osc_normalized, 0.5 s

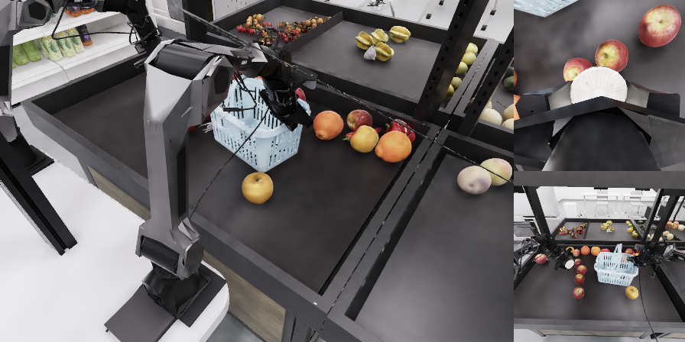R 441 -257 197, 40 -3 -92, 21 98 6, 15. L 452 181 192, 12 -35 -93, -85 44 -27, 67. Camera -153 -583 700, 57 42 -70, 58 -81 0

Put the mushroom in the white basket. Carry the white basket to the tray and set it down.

[-0.034, 0.257, -0.189, -0.010, -0.001, 0.219, 1.00, 0.028, -0.027, 0.061, -0.057, 0.038, 0.260, 0.39]
